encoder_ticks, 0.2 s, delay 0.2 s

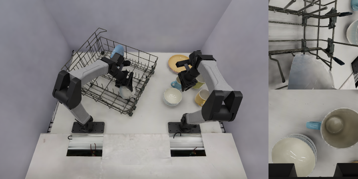R joints -3 80 67 -72 -9 -22, 205 -304 142, 9 15 -99, 34 -93 -11, 19. L joints -32 95 70 -47 31 -15, 217 57 120, -5 -57 -82, -35 -76 55, 61. Camera -191 10 855, 49 0 -87, 0 -100 0
2019,2954,2805,1228,1948,1797,19,1687,3133,2842,1513,2399,1875,61

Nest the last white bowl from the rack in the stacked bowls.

2019,2954,2805,1228,1948,1797,19,1691,3117,2840,1514,2407,1871,42
